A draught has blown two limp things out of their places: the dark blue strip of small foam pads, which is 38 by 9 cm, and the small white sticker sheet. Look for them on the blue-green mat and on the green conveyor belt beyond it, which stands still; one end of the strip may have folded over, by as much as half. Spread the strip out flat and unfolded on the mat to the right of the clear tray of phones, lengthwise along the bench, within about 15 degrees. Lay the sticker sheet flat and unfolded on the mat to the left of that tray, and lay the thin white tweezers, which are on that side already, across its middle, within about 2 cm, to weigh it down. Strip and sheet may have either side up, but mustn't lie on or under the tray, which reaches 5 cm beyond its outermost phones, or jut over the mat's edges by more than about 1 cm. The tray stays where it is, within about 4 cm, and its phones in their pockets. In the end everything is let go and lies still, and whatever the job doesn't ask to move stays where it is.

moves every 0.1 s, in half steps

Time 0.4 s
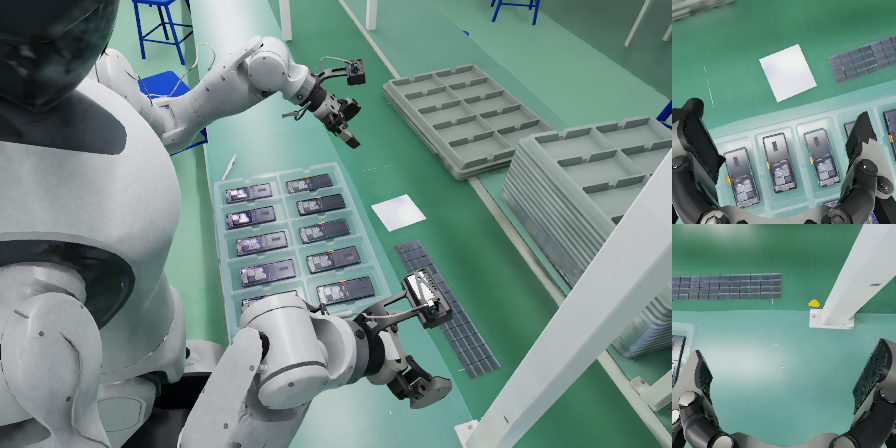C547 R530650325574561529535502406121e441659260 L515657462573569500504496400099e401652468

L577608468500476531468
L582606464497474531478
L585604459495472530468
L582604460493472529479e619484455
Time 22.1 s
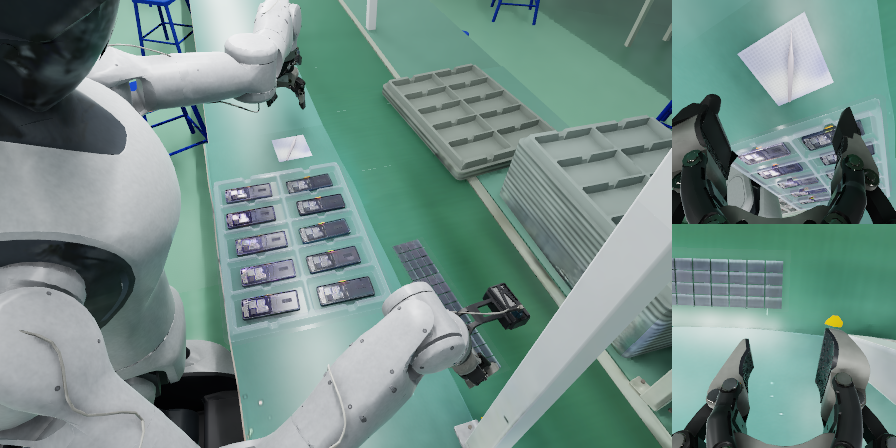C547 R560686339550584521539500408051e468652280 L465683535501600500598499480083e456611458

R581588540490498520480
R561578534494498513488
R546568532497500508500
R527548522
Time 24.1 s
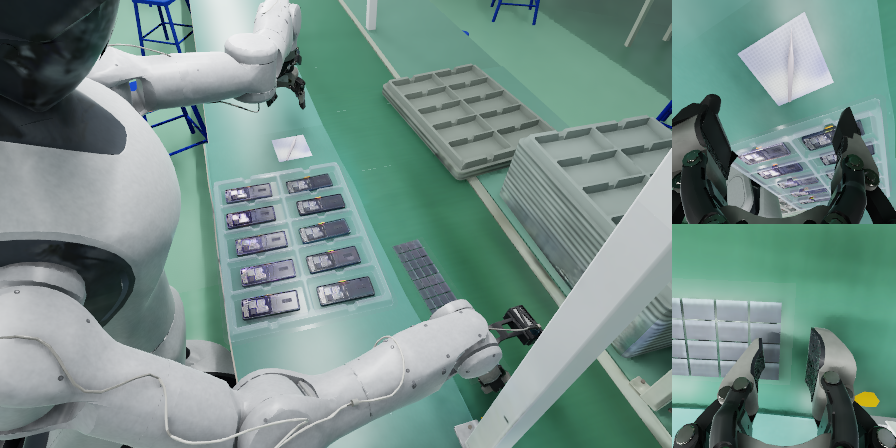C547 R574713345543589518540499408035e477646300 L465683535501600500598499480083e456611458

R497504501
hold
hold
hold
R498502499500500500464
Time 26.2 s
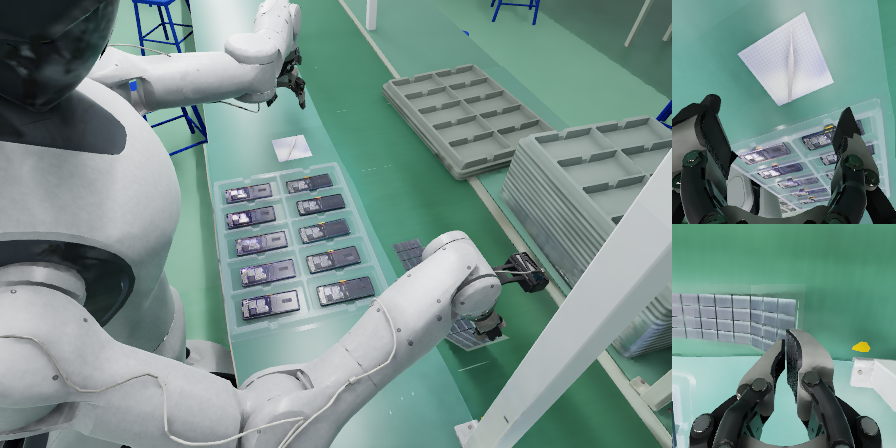C547 R567681355542590515536499407000e480641299 L465683535501600500598499480083e456611458

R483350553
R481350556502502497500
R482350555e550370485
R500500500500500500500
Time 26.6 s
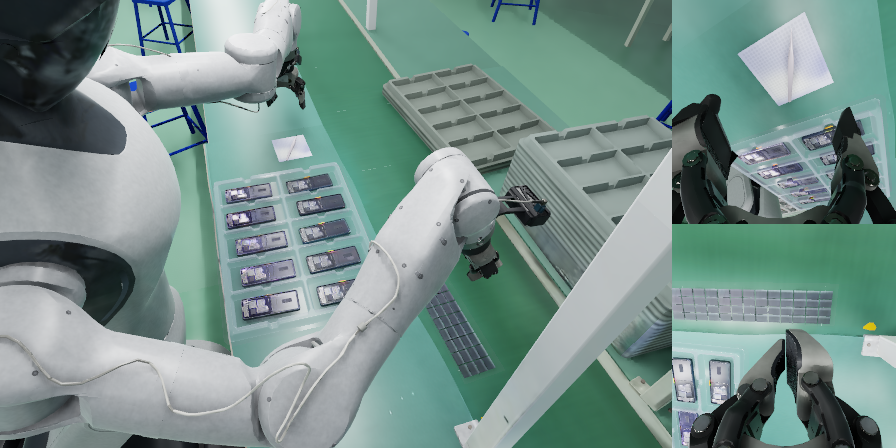C547 R563656367542589518535502406000e487626300 L465683535501600500598499480083e456611458

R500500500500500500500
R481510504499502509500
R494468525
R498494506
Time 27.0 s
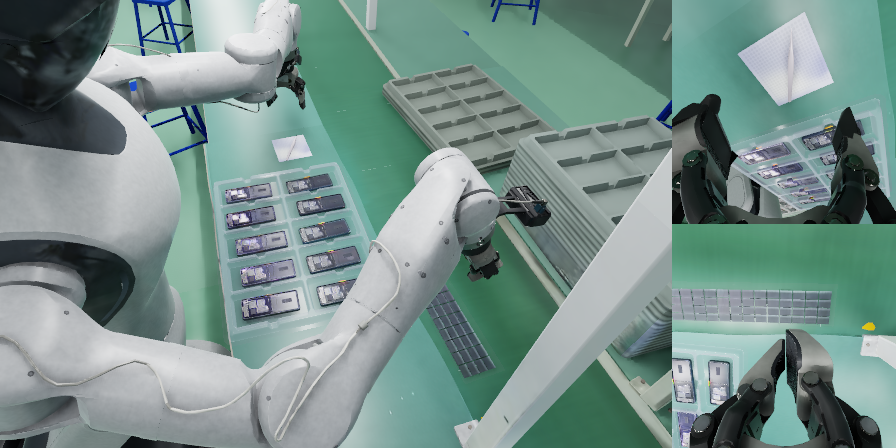C547 R562657367541590517535503406000e488624299 L465683535501600500598499480083e456611458

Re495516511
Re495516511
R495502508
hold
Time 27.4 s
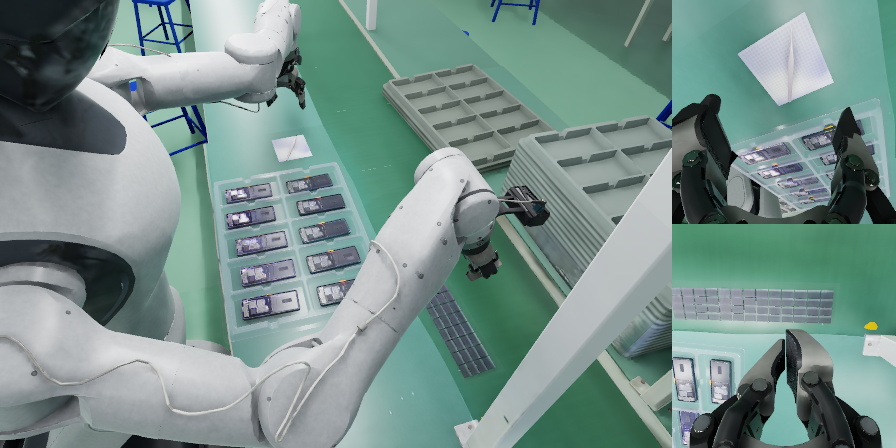C547 R561657367540590518535503406000e487626300 L465683535501600500598499480083e456611458

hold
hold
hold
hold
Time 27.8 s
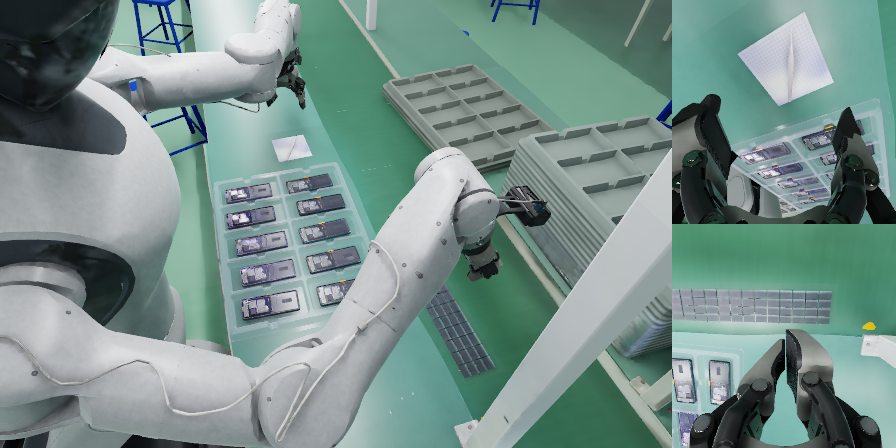C547 R562657367541590517535503406000e487626300 L465683535501600500598499480083e456611458

hold
hold
R505524489500500500514
R508548479500500500508
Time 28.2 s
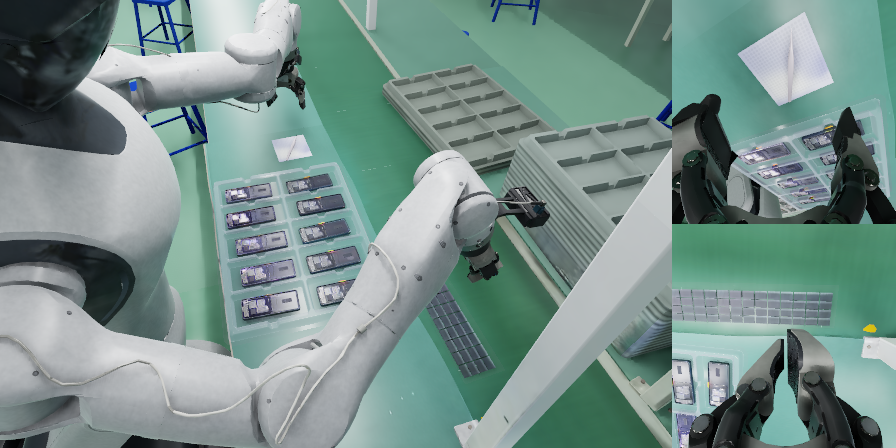C547 R562659366541589518535503406005e487628299 L465683535501600500598499480083e456611458

R516584460498502499513
R519604451497504498507e485534460
R518620442497504501517e483534460
R519622436496504500512
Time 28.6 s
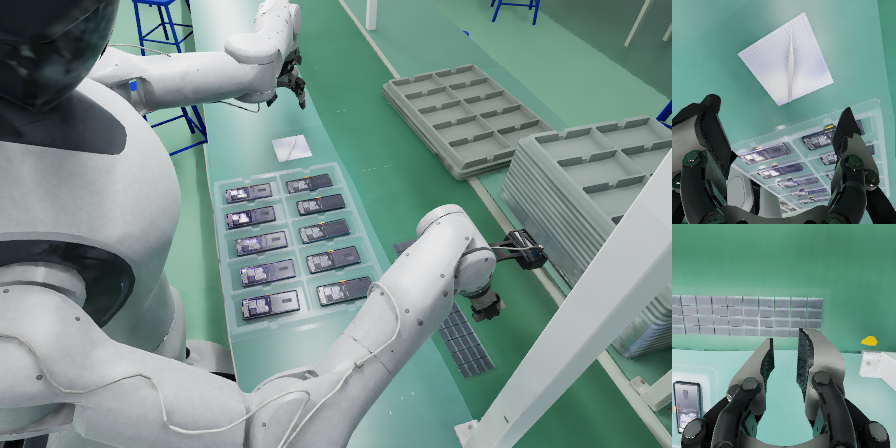C547 R566678358543588517534501406022e484634294 L465683535501600500598499480083e456611458

R519618441496504500516
R516612446496504500510
R513590454497502501506
R511576457
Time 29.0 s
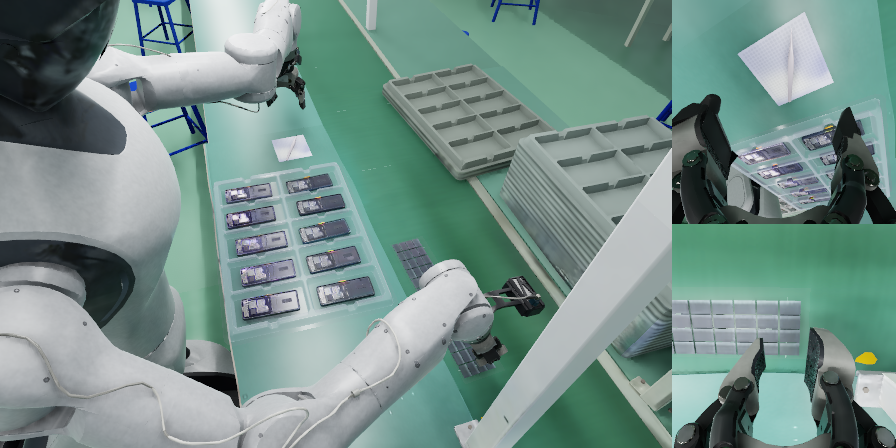C547 R569697350544588515534499406034e480640292 L465683535501600500598499480083e456611458

R509546470
R503526481
R503508492
R502504494
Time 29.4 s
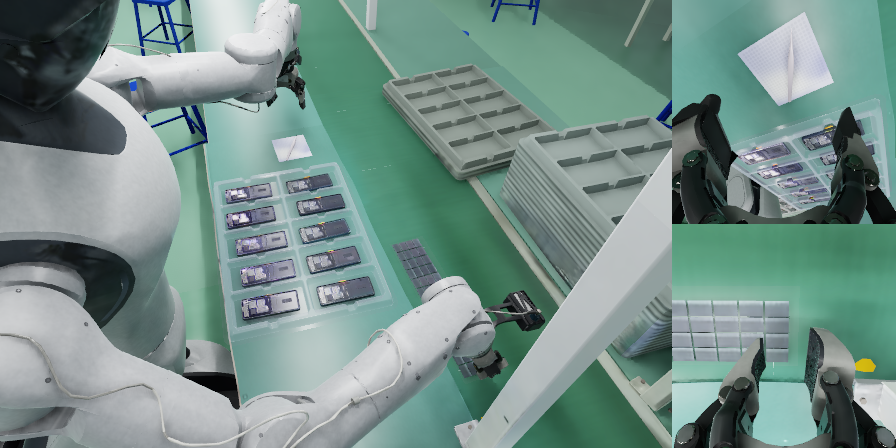C547 R570703347544589515533499406034e479642292 L465683535501600500598499480083e456611458

R502502497
R502502497
hold
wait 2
R502520494
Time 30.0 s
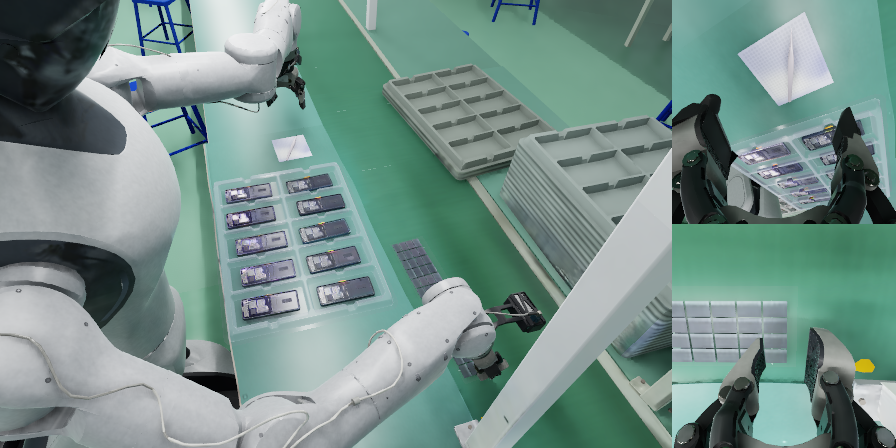C547 R571703346544589515533499406034e479642292 L465683535501600500598499480083e456611458

R501542491
R496552491499502502500
R495548497
R497532501
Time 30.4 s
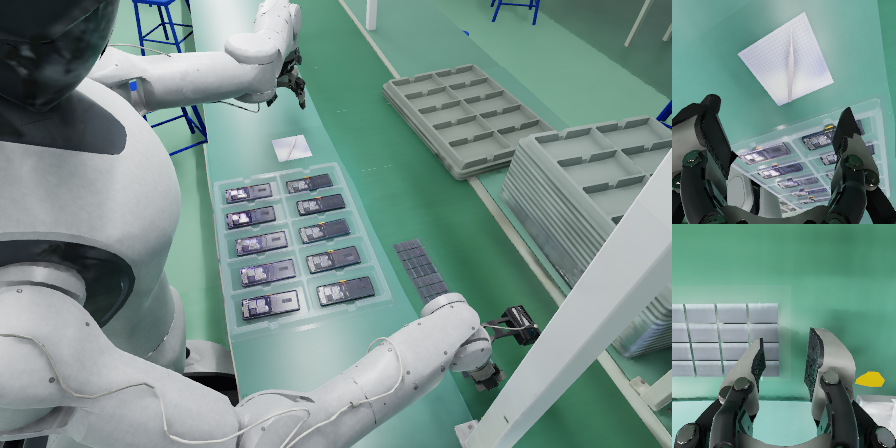C547 R571712345544589514532499405034e478644293 L465683535501600500598499480083e456611458

R496522502
R499510502
R497506501
hold
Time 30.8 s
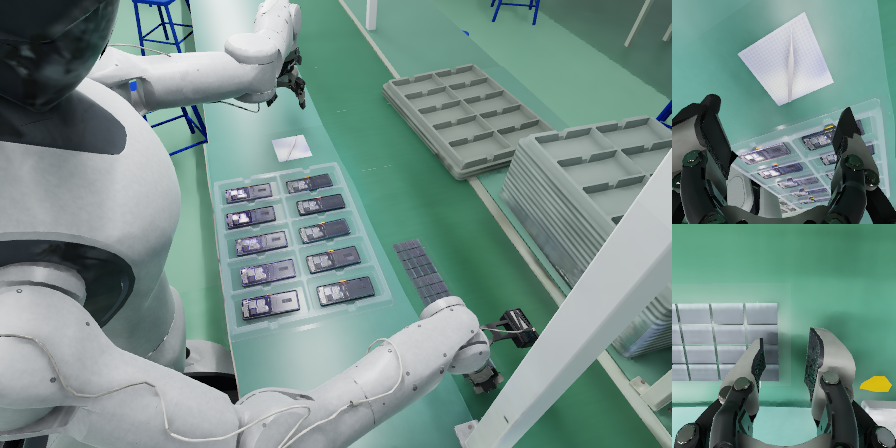C547 R571714345544589514532499405034e478644294 L465683535501600500598499480083e456611458

hold
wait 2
R499500502500500500466
R500500500500500500466
R500500500500500500478
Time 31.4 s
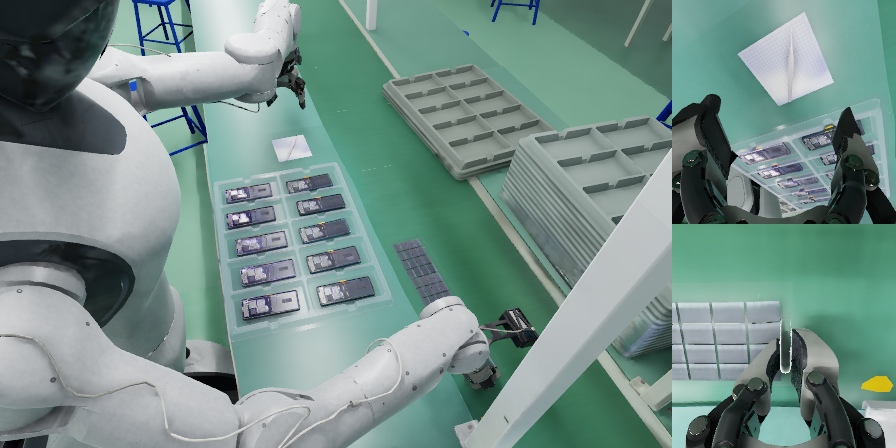C547 R571714345544589514532499405009e478644294 L465683535501600500598499480083e456611458

R500500500500500500492
R500500500500500500492
R500500500500500500492
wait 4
R499488502
R499476502
R500458504
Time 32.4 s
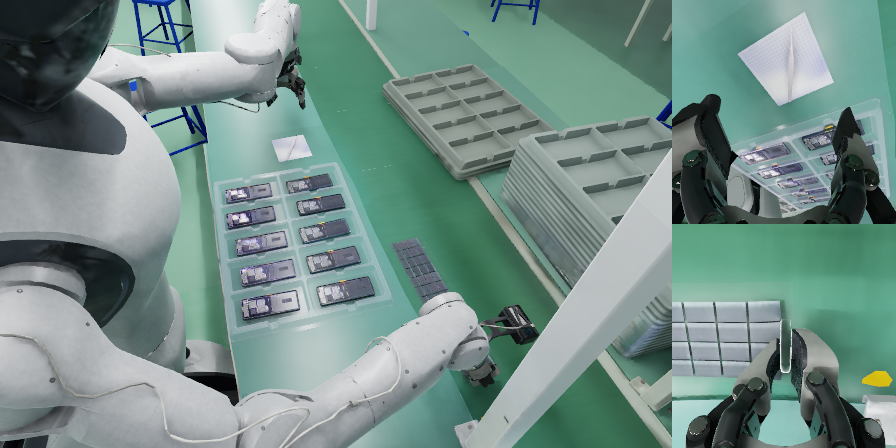C547 R570711346543589514532500405008e478644293 L465683535501600500598499480083e456611458

R500448507
R500448512
R500454512
R501472506
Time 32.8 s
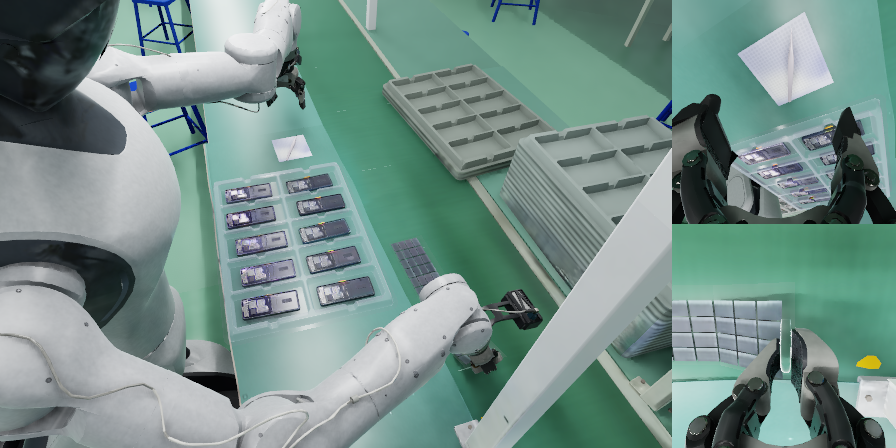C547 R570702348544589515533500405008e479642292 L465683535501600500598499480083e456611458

R503488499
R503498495
R502500497
hold
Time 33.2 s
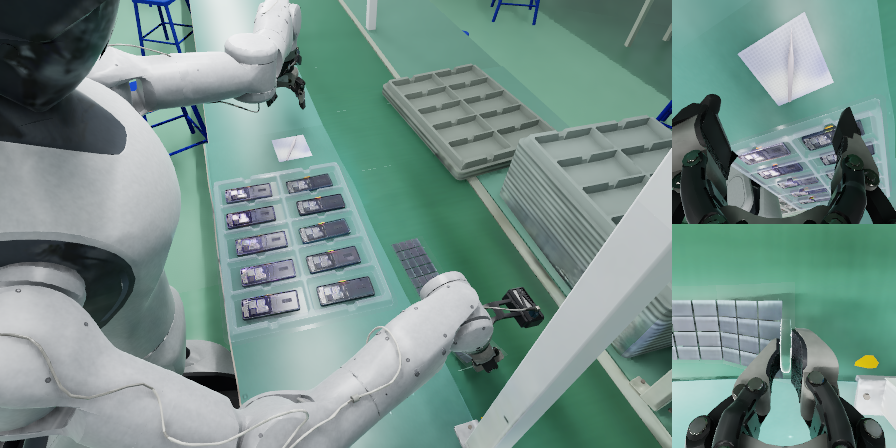C547 R570701348544589515532500405008e480642292 L465683535501600500598499480083e456611458

hold
hold
R497478508
R495456516
R493426529
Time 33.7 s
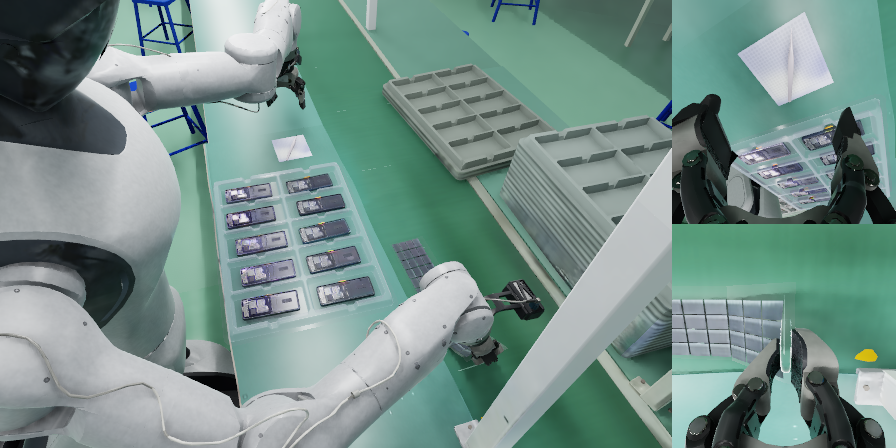C547 R569696350543589514532499405008e481640292 L465683535501600500598499480083e456611458

R491412532
R490396538
R488386542
R483370549502494497492
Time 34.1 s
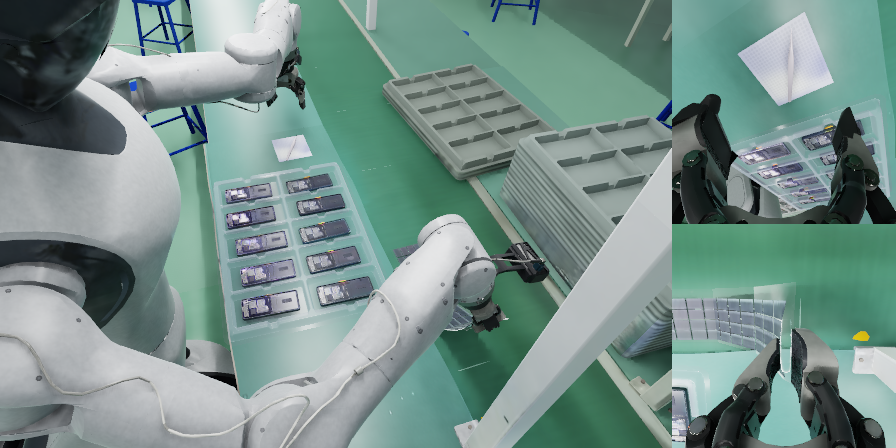C547 R566679355543589514531499405008e484634293 L465683535501600500598499480083e456611458

R479360551502492497492
R479356551499494497492
R478354553499494497492e528406520
R477352554502492497492e525380513
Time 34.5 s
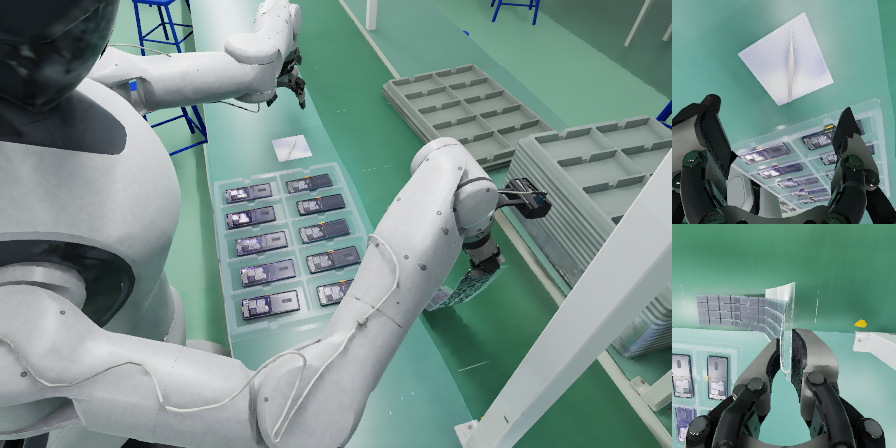C547 R560649367541589517537501407008e489617297 L465683535501600500598499480083e456611458

R481350545500494496492
R477356535499496494492
R467364536498494496492
R447400516498496496492
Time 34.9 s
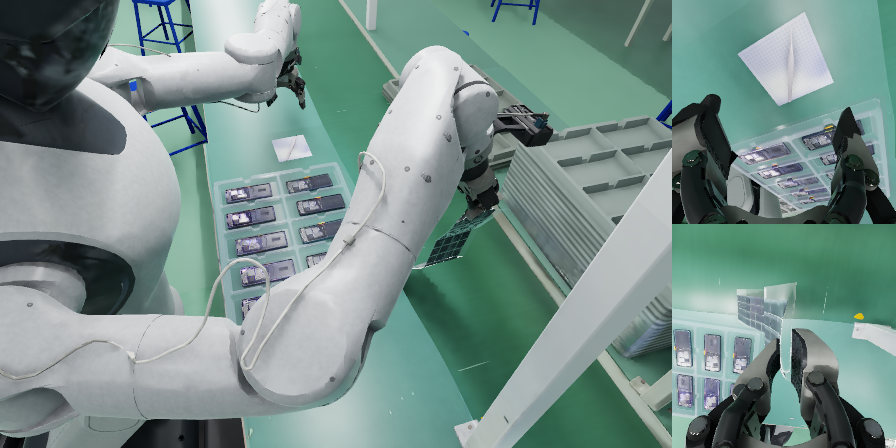C547 R553623374541589519540501408008e490594298 L465683535501600500598499480083e456611458

R430430498
R410464478
R401480465
R394490461
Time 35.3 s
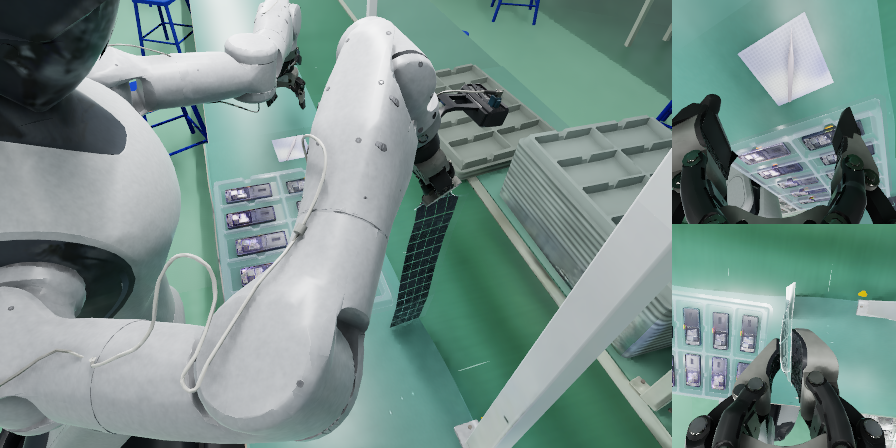C547 R537616372542589518540500408008e487584289 L465683535501600500598499480083e456611458

R392490462
R392488465
R395488464
R393488441499508494492e349326447
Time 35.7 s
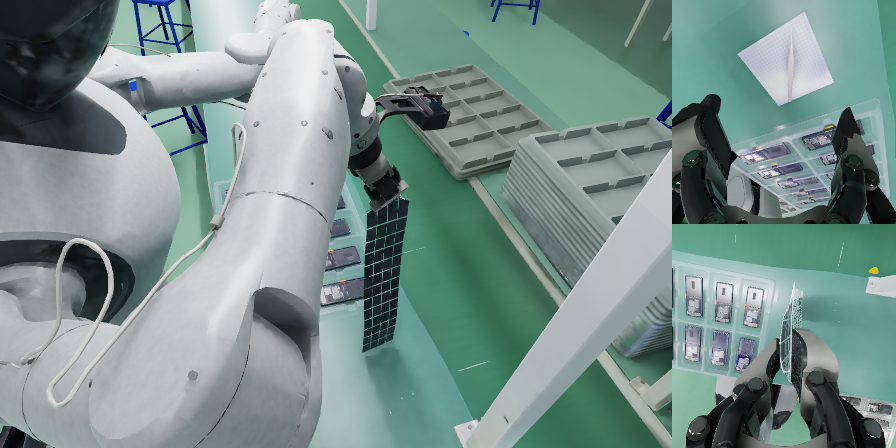C547 R515616368540589520545500411008e475567278 L465683535501600500598499480083e456611458

R386490423499512494492e343356441
R417508392500520496492e364410423
R456522375499522494492e394464413
R506540368499520497492
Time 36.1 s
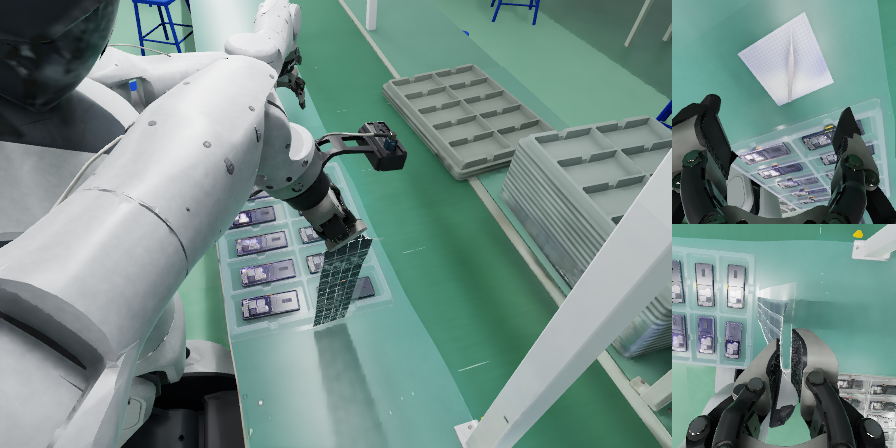C547 R503619349544588515535499406008e455554264 L465683535501600500598499480083e456611458

R528554373500518500492
R530572375501512503492
R527580380503506502492
R526588381503504502492
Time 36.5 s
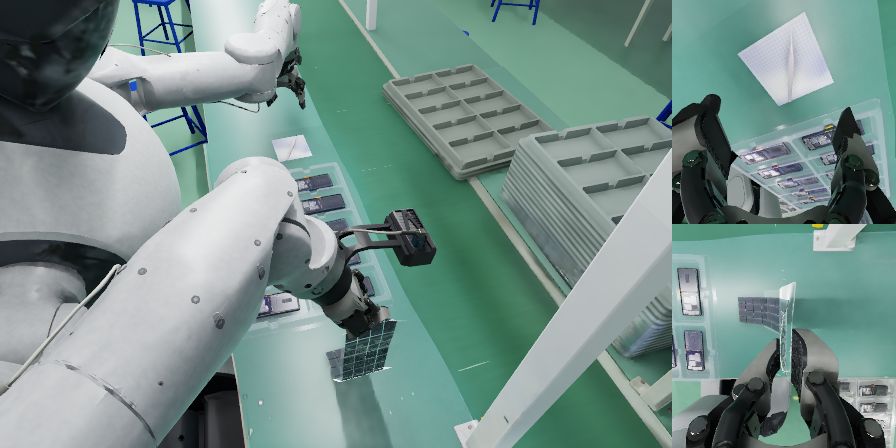C547 R510633324546588512529498404008e447566247 L465683535501600500598499480083e456611458

R524592387502504504492e454578428
R523596394502504504492e456582439
R524598395
R520606401505502503492
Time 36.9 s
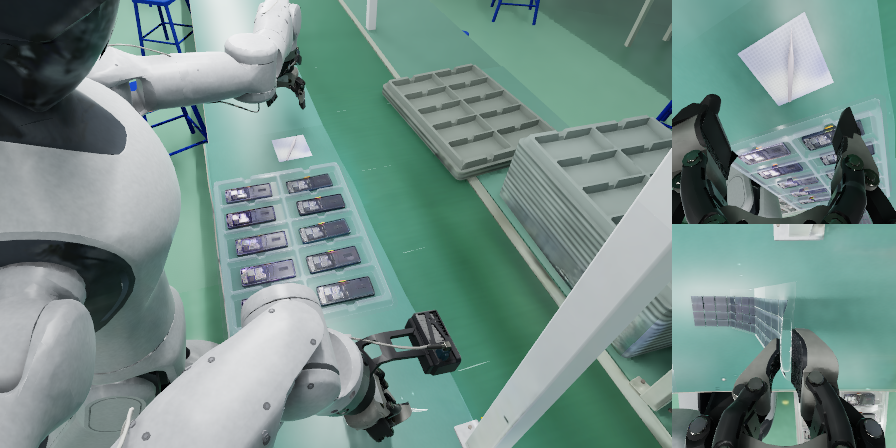C547 R516652301546588511529497404008e439581235 L465683535501600500598499480083e456611458

R521608407505502503492
R522610410
R525610405
R522614402
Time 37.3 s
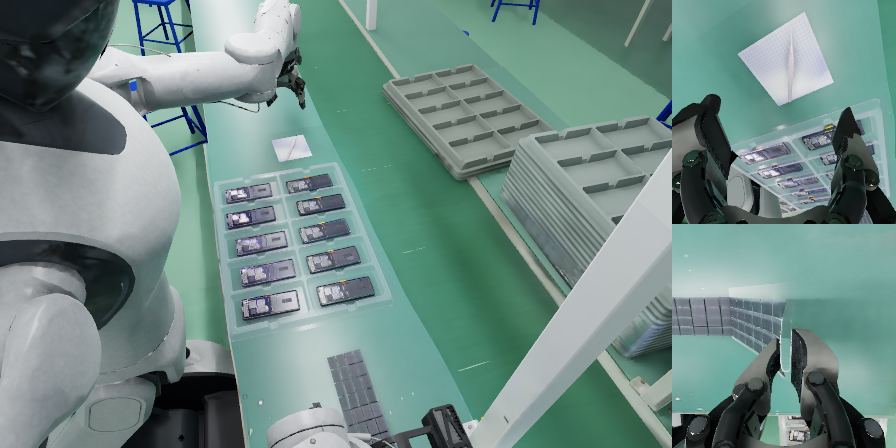C547 R521674283546588513529499404008e434591231 L465683535501600500598499480083e456611458

R520618406
R516622415
R513622423
R511606438
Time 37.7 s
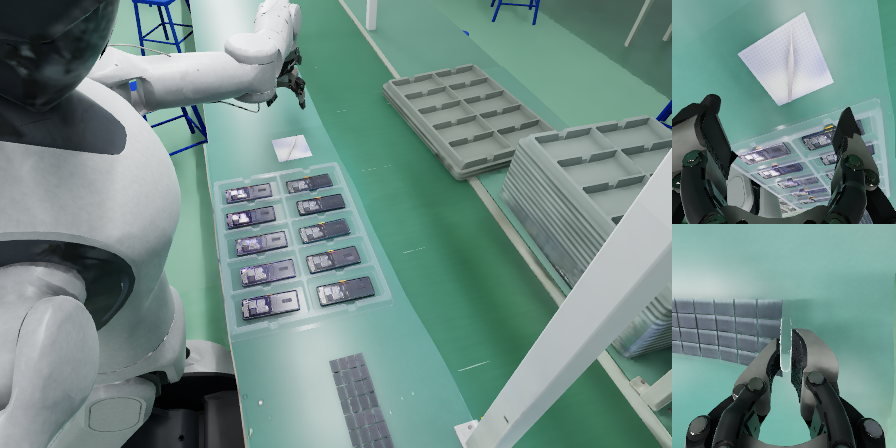C547 R526696267545588512529498404008e436600231 L465683535501600500598499480083e456611458

R508590450
R507566467
R508548477
R506526487
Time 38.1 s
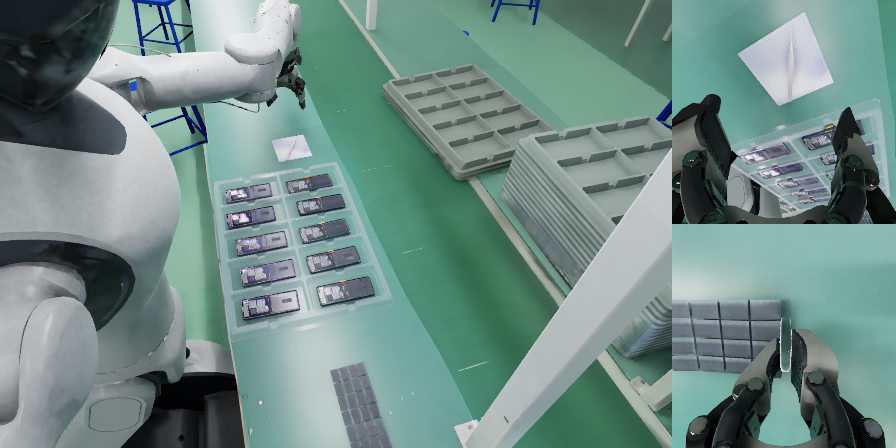C547 R527709260545589512528499404008e436611231 L465683535501600500598499480083e456611458

R503514492
R501506498
hold
hold
